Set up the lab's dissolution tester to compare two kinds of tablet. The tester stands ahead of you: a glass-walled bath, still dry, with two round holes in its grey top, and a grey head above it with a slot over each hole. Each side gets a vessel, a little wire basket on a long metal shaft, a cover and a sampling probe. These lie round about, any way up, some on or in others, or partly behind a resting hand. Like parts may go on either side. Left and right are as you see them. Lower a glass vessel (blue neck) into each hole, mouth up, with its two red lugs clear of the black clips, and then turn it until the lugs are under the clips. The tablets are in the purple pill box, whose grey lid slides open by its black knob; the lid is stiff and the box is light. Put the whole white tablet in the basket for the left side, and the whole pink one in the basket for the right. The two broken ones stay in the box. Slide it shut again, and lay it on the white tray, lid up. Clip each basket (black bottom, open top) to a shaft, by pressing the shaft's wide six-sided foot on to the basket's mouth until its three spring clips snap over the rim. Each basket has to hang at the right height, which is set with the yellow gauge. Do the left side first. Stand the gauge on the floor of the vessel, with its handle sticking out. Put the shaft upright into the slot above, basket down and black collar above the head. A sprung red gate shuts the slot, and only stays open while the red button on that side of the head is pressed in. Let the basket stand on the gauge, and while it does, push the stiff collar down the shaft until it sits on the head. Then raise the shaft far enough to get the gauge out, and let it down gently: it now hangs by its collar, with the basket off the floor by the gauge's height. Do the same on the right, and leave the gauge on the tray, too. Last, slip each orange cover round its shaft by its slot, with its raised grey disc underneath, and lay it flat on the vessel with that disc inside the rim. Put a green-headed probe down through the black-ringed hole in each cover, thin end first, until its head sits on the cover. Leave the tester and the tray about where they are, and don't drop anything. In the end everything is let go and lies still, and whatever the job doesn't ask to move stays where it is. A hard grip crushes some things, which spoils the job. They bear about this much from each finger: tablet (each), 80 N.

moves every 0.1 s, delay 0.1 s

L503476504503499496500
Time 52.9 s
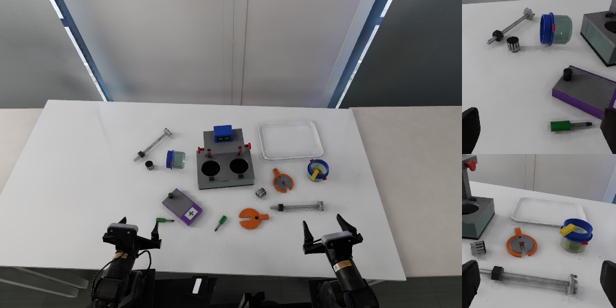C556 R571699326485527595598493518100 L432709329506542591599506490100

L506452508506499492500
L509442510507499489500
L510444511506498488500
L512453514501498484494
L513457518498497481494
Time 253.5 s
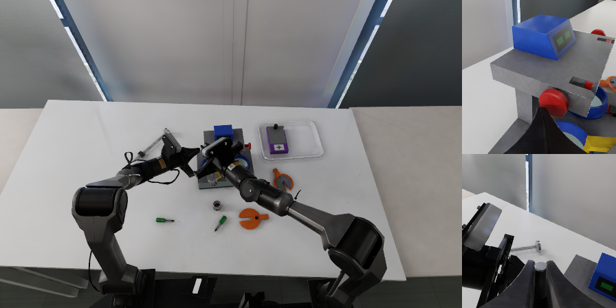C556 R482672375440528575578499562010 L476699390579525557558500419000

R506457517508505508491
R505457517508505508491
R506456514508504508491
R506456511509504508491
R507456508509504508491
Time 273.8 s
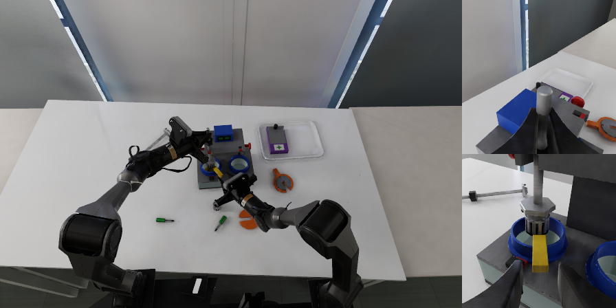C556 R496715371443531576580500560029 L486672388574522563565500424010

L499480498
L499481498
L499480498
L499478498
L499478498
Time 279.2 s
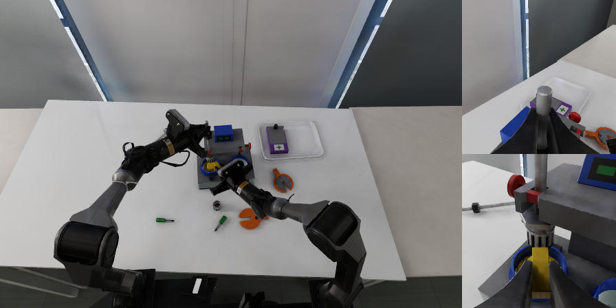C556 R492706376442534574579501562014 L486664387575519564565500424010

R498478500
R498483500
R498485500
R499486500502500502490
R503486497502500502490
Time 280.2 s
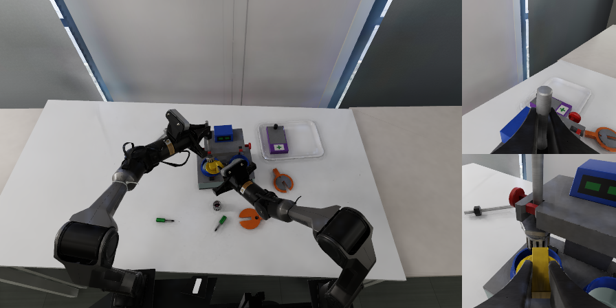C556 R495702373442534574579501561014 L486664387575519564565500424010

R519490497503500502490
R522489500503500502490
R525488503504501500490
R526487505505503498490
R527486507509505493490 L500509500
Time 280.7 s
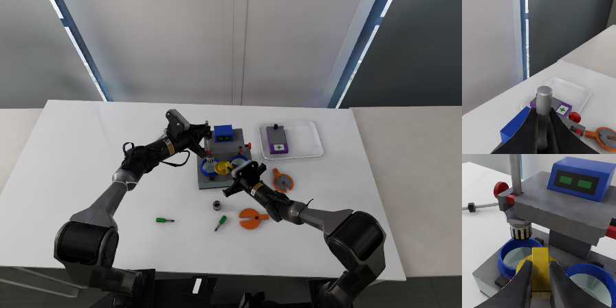C556 R504701373443534575580500560014 L486664387575519564565500424010

R529487509511507488490 L501518500499501500500
R526492509511508487490 L501526499
R523496509509508489490 L501531498
R515502506506506493490 L501531497
R508504504504503497490 L500529498
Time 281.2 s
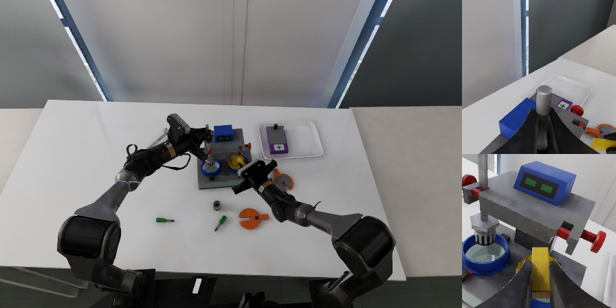C556 R513699375454534582583482553014 L486670388575519564565499424010

R502501502503501500490 L501528497
L501527497
L501524497
L500520497
L500516497
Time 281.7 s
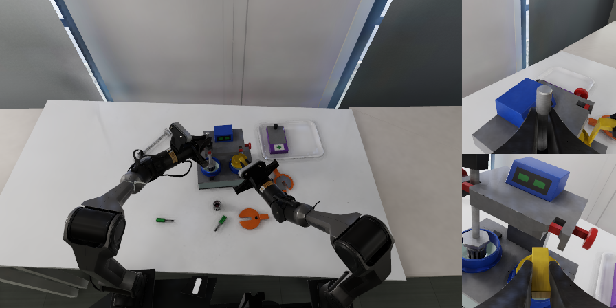C556 R514699376456533584583479552014 L486680388575519564565498424010

L500513497
L500510497
L500508497
L500507497
L500508497
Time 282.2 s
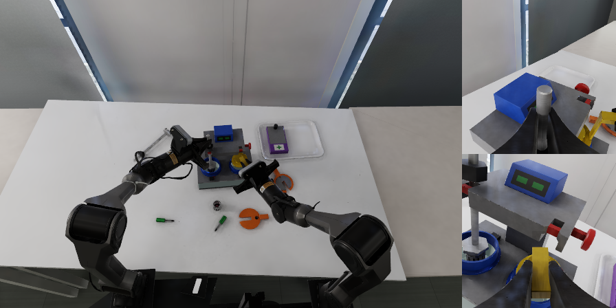C556 R515699376456531584583479551014 L486682388575519564565499424010

L500508497
L500506497
L500502498501500501521
L501500498501500500521
L501500499500500500512
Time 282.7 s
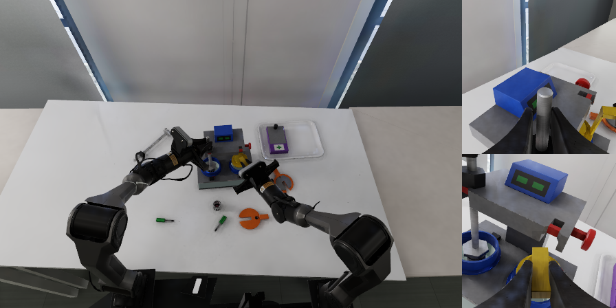C556 R515699376456531584583479551014 L486683388575519564565500424023

L501501499
L500501499
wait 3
L494496495
L489493492
L488491490
L489493493
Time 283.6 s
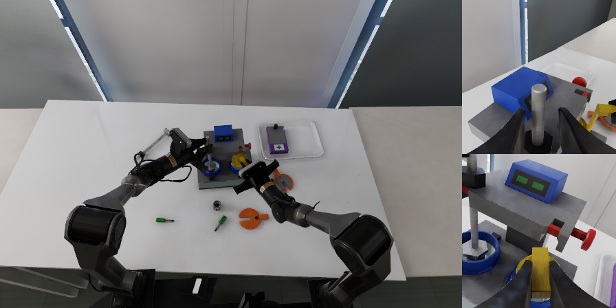C556 R515699376456531584583479551014 L485683386575519563565500424029

L491494494
L492495494
L492494494
L492494494
L492494494
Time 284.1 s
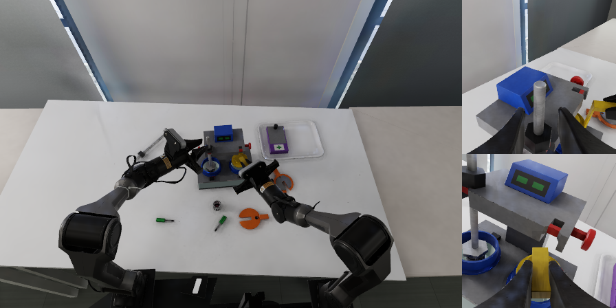C556 R515699376456531584583479551014 L481681384575519563565500424029

L492494494
L493496495
L496497497
L497498499
L498498500
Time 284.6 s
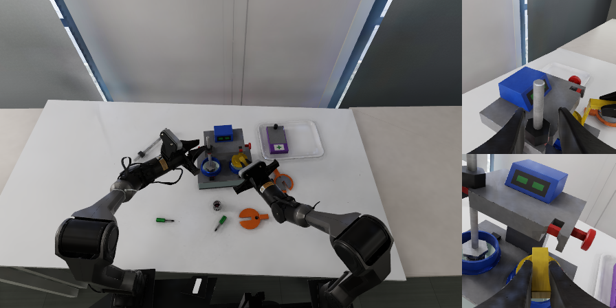C556 R515699376456531584583479551014 L480679382575519563565500424029

L498499500
L498498500
L498498500
hold
hold
hold
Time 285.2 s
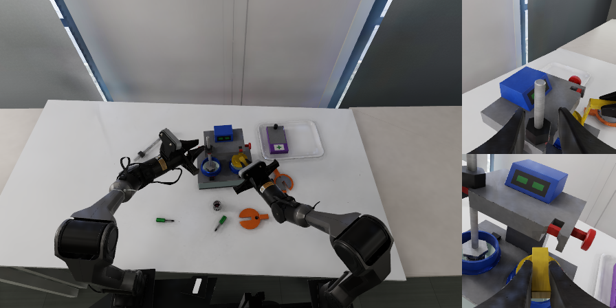C556 R515699376456531584583479551014 L479679382575519563565499424029

hold
R500503500
R501505500500500499490
R501506501
R500505501500500498490
R499506500
R499508500
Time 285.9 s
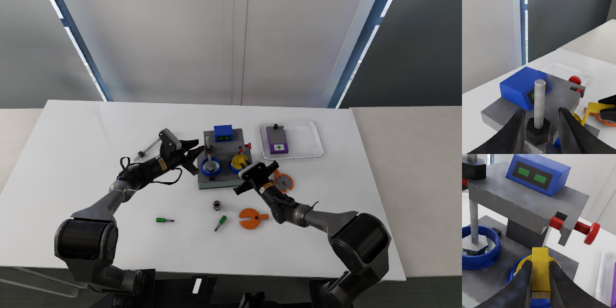C556 R515701376456533584583478552014 L479679382575519563565499424029

R499508500
R499508499
R499506499
R501505501500501502490
R503506503499501503490
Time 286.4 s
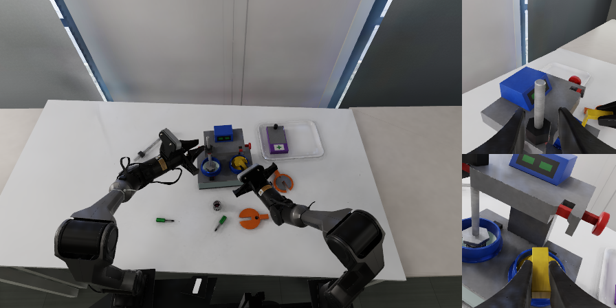C556 R514705376457533584583477552014 L479679382575519563565499424029

R503505503498501504490
R503503502499501503490
R503502502
R502501501
R502500501
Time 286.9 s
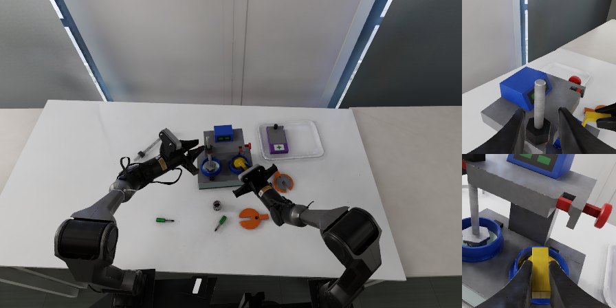C556 R514706376456533584584481551014 L479679382575519563565499424029

R502500501
R502499501
R502499501
R502499501
R502499501
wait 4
R502504502498499505490 L494502501497494498500
R504510503496499510490 L487504502493488496500
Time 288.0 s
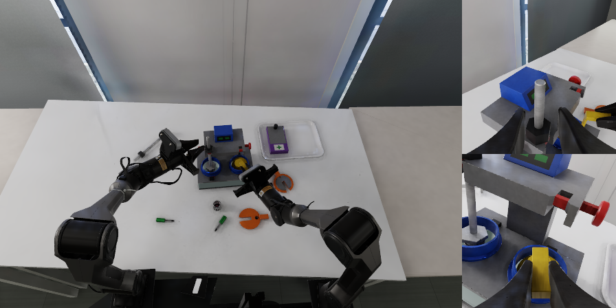C556 R515707377456533584584482551014 L479679382575519563565500424029

R506514504494500514490 L480508504489482494500
R505517503494500514490 L476511506486479492500
R504518502495500511490 L475513506486478491500
R502518502497500507490 L475513505486478490500
R501517501498500504490 L475514505486479490500
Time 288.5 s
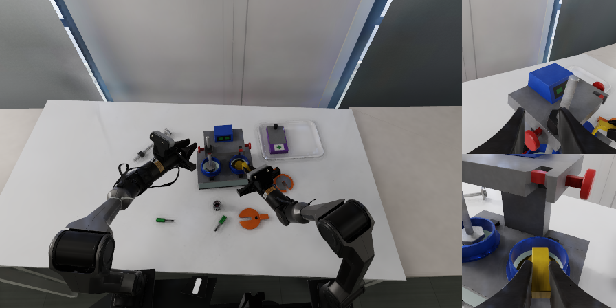C556 R517712378452530582586499551014 L471680384560522577580485442029

R500515500 L474515505485479490500
R500513500 L474516504485479489500
R500511500 L475516503485480489500
R500507500 L476517503485480489500
R500504500 L476516503486480488500
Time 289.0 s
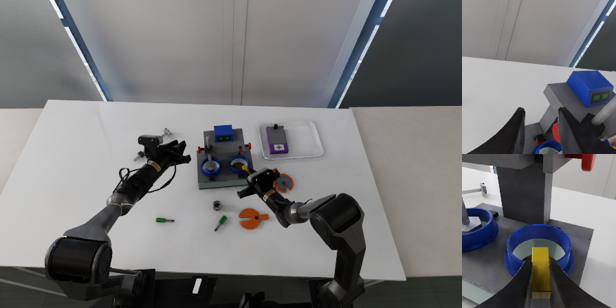C556 R518717378451529582586501551014 L461683386541529587589465470029

R500503499 L476517503486480488500
R500503500 L477516503486481488500
R500503500500500499521 L477516503486481487500
R500502500500500499521 L478514504486481487500
R504495493500500499515 L478514505487481487500
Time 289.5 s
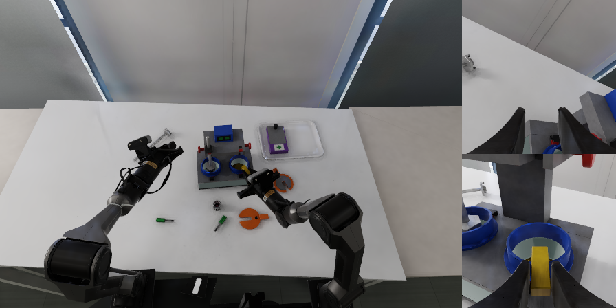C556 R517717378451529582586501551025 L451688388523540589586448501029

R508490487 L477516505486482487500
R511485482 L478519504486482487500
R512484480 L478520504485482486500
R509492485498500498500 L478521504486482488500
R505499491497500498500 L477521504486482487500
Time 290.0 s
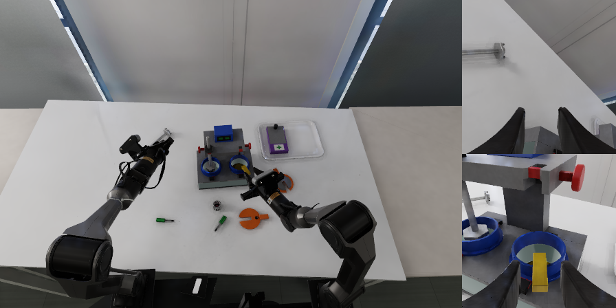C556 R520711374450527583586501551033 L443692390509550586571436530029

R503504496497500498500 L478521503486482486500
R502505497497500498500 L478521503486482485500
R502505497 L479521502486483485500
R502504497 L480522502486484485500
R501504498 L482522502486485485500
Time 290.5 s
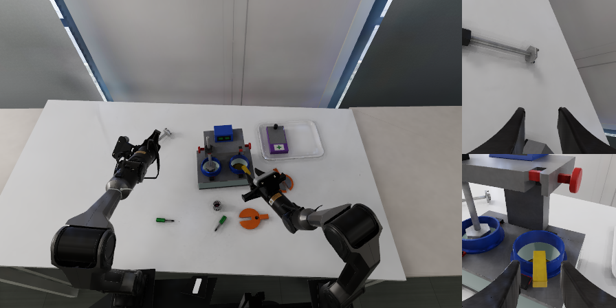C556 R521710372451528582586501551033 L434697392499562578545430556029

R501502499 L482522501487485485500
L483522501487484485500
L483522501487484484500
L484522501487483483500
L484522501488484483500
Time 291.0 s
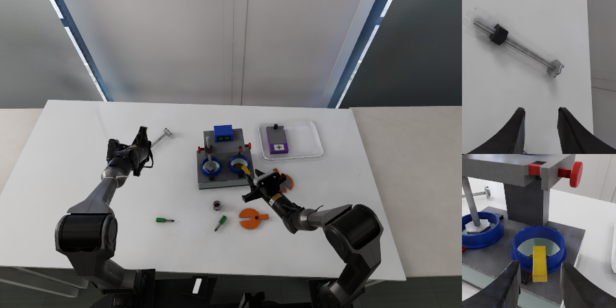C556 R521711372451530582586501551033 L426703393497573568516434573029

L485523501488484482500
L485523501488484482500
L486523500488484481500
L486522500489485481500
L487522500489485481500
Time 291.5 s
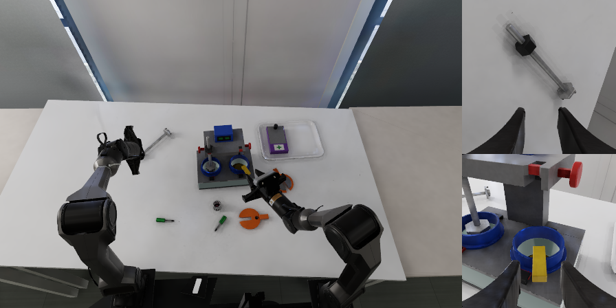C556 R521711372451530582586501551033 L418709395500582557484444581029

L487522500489485481500
L488522500489485480500
L488523500490485479500
L490522499491487480500
L492520499492489482500
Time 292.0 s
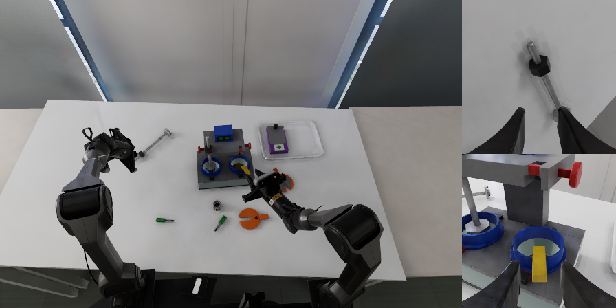C556 R521711372451530582586501551033 L411715396509587549454461579029

L495517499493491485500
L499512499494495489500
L501511498495496491500
L501511498495496491500
L500512498495496490500
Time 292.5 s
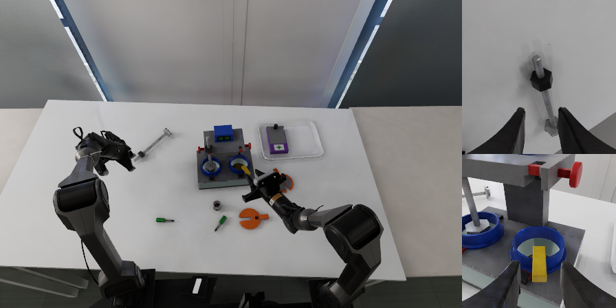C556 R521711372451530582586501551033 L407719397516588545440473575029

L499512499495496489500
L499512499496496489500
L501511498496497491500
L503508497497498494500
L505506497497500496500
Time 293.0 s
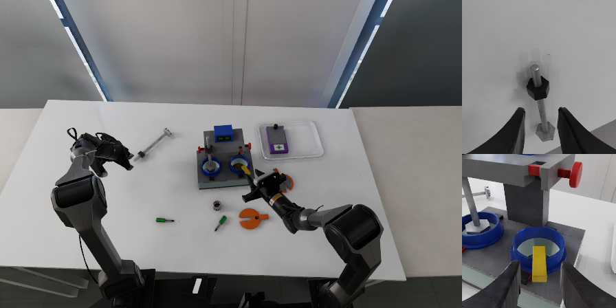C556 R521711372451530582586501551033 L405722398521587544433480571029

L506506497498501497500
L506506497498501497500
L506506497498501497500
L505505497498501497500
L504504498
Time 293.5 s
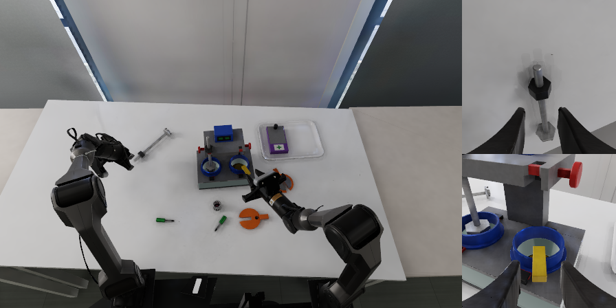C556 R521711372451530582586501551033 L406722397523587543432483571029

L502503498
hold
hold
hold
R499500500 L495505501498496495500
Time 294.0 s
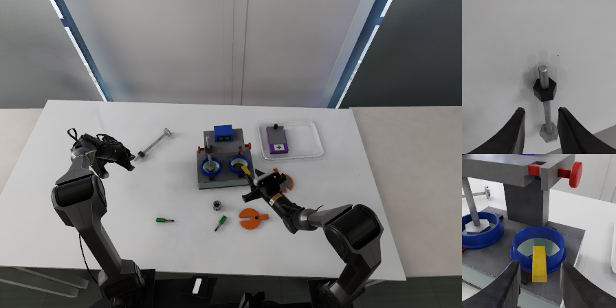C556 R521711372451530582586501551033 L406723397524587542432484572029

L492509501497493490500
L490509502496492488500
L493507504498493491500
L497506505499495494500
L500506506499497496500
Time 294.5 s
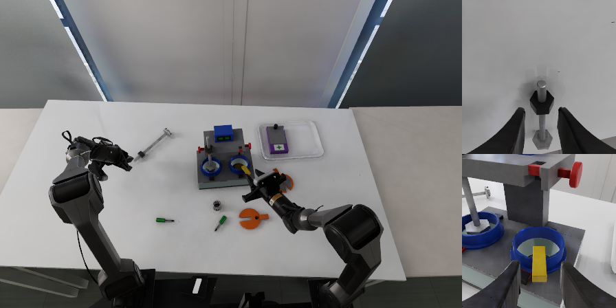C556 R521711372451530582586501551033 L404727397531586541426495567029

L501506506499497496500
L500505506499497497500
L500504505500497497500
L500502504500498498500
L500500503
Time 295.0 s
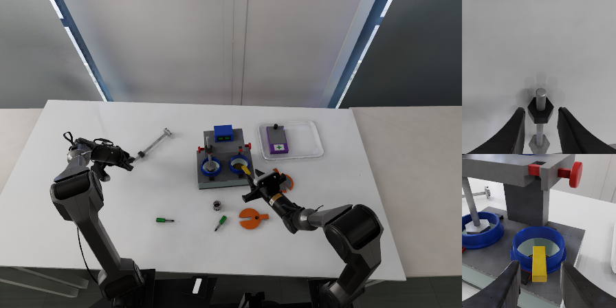C556 R521711372451530582586501551033 L404730398533585540424499565029

L499498503
L499498503
L499497503
L499498502
L500498501
hold
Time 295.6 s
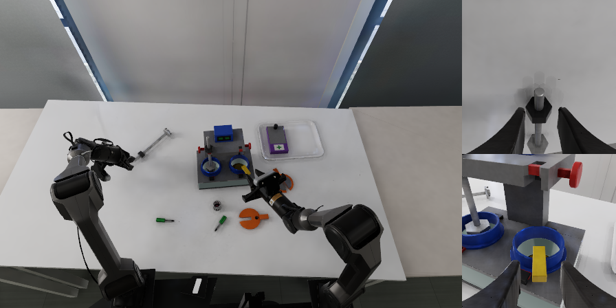C556 R521711372451530582586501551033 L404730399533585541424499565029

hold
L505507504
L510516507
L508515507
L507514507
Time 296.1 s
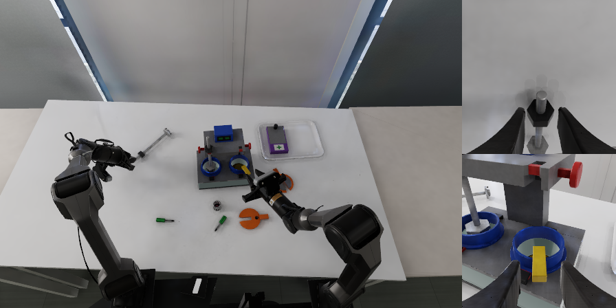C556 R521711372451530582586501551033 L405732399535585540423501564029

L506513506
L505512506
L504512507
L503508505
L502505504
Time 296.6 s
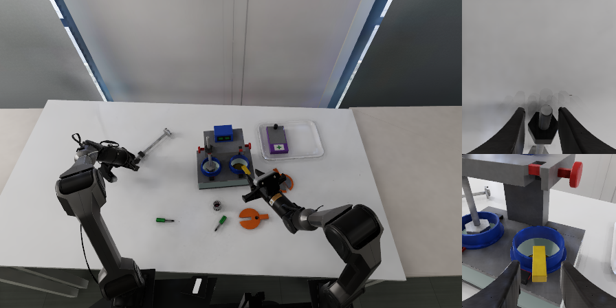C556 R521711372451530582586501551033 L407737401535585540423502563029

L501502503501501502492
L501502503501501502492
L501502503501501502489
L500502503501501502493
L500501502501501502481
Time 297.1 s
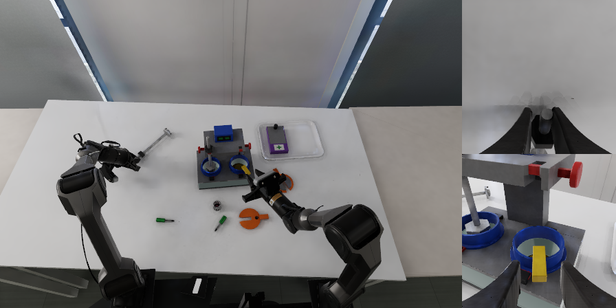C556 R521711372451530582586501551033 L408738402534585540423502563018

L500500501501500501484
L500500501500500501492
L500500500500500500492
L500500500500500500492
L500489499
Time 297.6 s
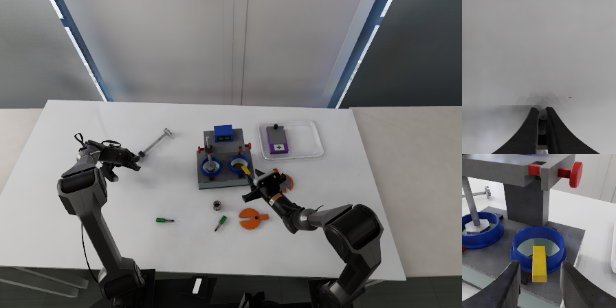C556 R521711372451530582586501551033 L408738402534585541423500564009

L500478499
L499479499
L499482500
L500488500
L501491499
L501491499
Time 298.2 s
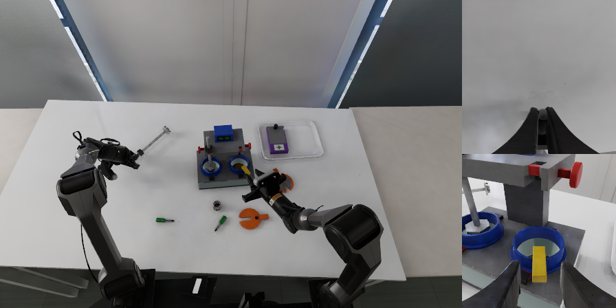C556 R521711372451530582586501551033 L407735402533585541423499564009

L500491499
L500493500
L500496500
L500498500
hold
